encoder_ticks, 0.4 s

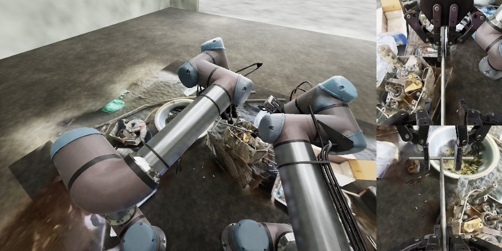R joints -58 -62 -106 -87 111 125, 339 -268 402, 25 34 -91, 80 -59 0, 12. L joints 81 -83 72 -84 -116 -100, 401 -178 429, -26 -36 -90, -81 59 0, 43. Camera -57 27 911, 66 -2 -75, -3 -100 0
1385,1342,839,1055,3315,3474,12,2965,1105,2868,1098,723,914,43

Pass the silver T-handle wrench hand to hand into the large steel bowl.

1385,1342,838,1056,3315,3474,0,2977,1099,2988,978,655,922,42
